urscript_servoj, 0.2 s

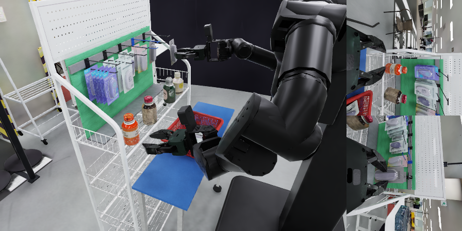R joints 10 -25 11 -128 -28 27 -19, 537 -193 245, 98 13 -14, 13 -99 0, 37. L joints -2 72 -68 -110 50 -34 47, 416 315 86, 96 0 -29, 0 -100 0, 54. Camera 50 872 618, 36 -76 -54, -91 -42 0
servoj([0.1814, -0.4428, 0.1856, -2.2310, -0.4809, 0.4777, -0.3321]) # right
rq_move(149) # right
servoj([-0.0357, 1.2523, -1.1857, -1.9249, 0.8787, -0.5933, 0.8180]) # left
rq_move(102) # left

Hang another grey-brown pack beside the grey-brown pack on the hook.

servoj([0.1637, -0.4289, 0.1961, -2.2010, -0.4691, 0.4585, -0.3320]) # right
rq_move(190) # right
rq_move(99) # left
